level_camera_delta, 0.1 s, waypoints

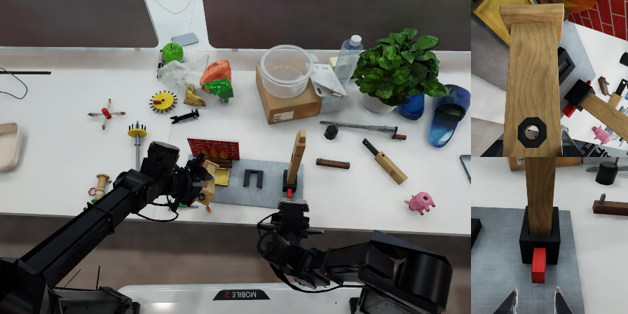R 117 815 285, 12 37 92, 99 -2 -12, 25. L -103 734 325, 57 76 32, 49 -62 61, 36. Camera 863, -4 88 48, 100 4 0

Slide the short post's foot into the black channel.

R500500500500500501501 L511502492485495493464
